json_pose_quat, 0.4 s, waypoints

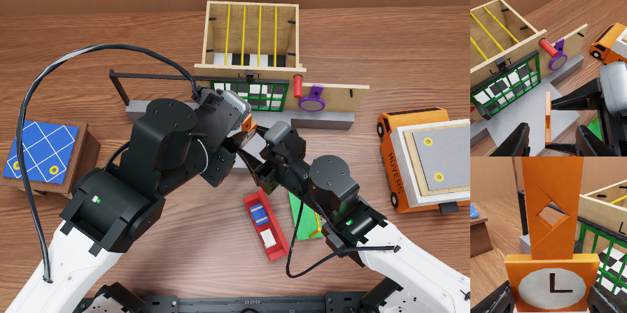R 298 1 217, 69 70 -18, 71 -70 0, 51. L 275 32 321, 60 -57 -56, -69 -72 1, 30. Camera 32 31 893, 33 0 -94, -2 -100 0
{"right": {"position": [0.298, 0.001, 0.217], "rotation": [0.248, -0.710, -0.297, -0.589], "gripper": 0.051}, "left": {"position": [0.275, 0.032, 0.321], "rotation": [0.177, 0.821, -0.326, 0.434], "gripper": 0.030}}

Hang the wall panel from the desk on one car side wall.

{"right": {"position": [0.304, -0.018, 0.213], "rotation": [0.228, -0.722, -0.270, -0.595], "gripper": 0.039}, "left": {"position": [0.277, 0.062, 0.324], "rotation": [0.174, 0.829, -0.315, 0.428], "gripper": 0.021}}
